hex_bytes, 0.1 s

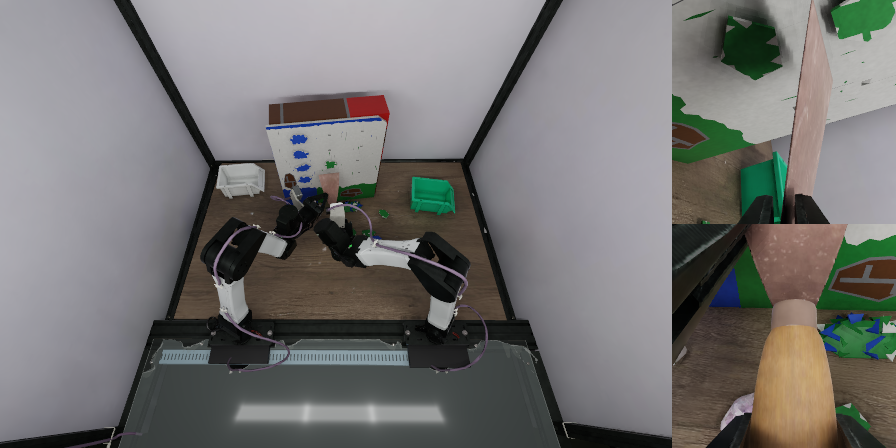R -12 825 518, -11 48 87, 99 -3 14, 28. L -47 789 596, 60 3 80, 27 -95 -17, 7. Camera 958, -1 85 52, 100 1 0

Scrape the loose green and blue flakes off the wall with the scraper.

7EE80281A800800800FFF8087E180D800800800F3C
